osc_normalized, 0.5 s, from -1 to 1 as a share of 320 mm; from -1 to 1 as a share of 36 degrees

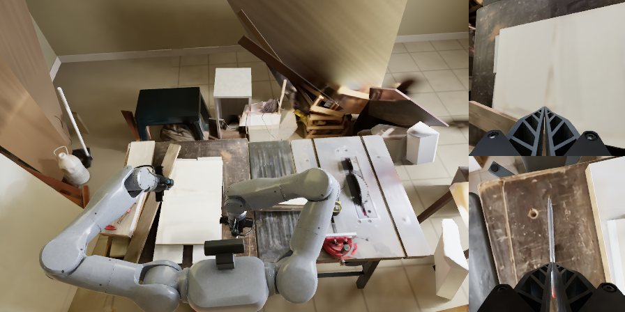R 251 -39 66, -17 4 -98, 22 98 0, 0. L 435 232 195, 38 -32 -87, -91 2 -41, 0. Camera -184 -30 1271, 57 -2 -82, -6 -100 -2

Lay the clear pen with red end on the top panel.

[-0.041, 0.029, -0.068, 0.005, 0.004, 0.126, 0.37, 0.001, -0.001, 0.001, 0.001, 0.006, -0.010, -0.99]
